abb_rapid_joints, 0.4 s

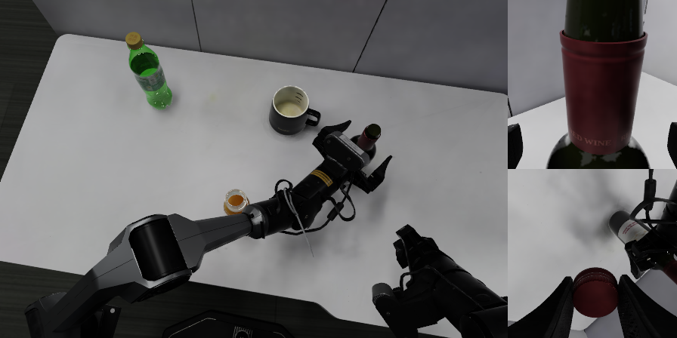R joints 23 56 -56 -6 68 -112, 211 -243 268, 46 11 -88, 62 67 41, 30. L joints -56 136 -98 -40 -28 33, 436 -189 154, 79 -58 -21, -59 -81 1, 99. Camera 99 -23 864, 33 6 -94, 17 -98 0
T_ROB_R: MoveAbsJ [23.0,55.6,-56.2,-6.2,68.0,-112.3], vmax, fine, tool0;
T_ROB_R: g_MoveTo 29.5;
T_ROB_L: MoveAbsJ [-56.2,136.3,-98.0,-40.4,-28.5,33.5], vmax, fine, tool0;
T_ROB_L: g_MoveTo 98.8;

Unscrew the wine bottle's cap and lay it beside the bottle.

T_ROB_R: MoveAbsJ [23.0,55.6,-56.2,-6.2,67.9,-112.3], vmax, fine, tool0;
T_ROB_R: g_MoveTo 0.0;
T_ROB_L: MoveAbsJ [-57.2,134.5,-89.9,-40.9,-28.1,32.6], vmax, fine, tool0;
T_ROB_L: g_MoveTo 99.0;
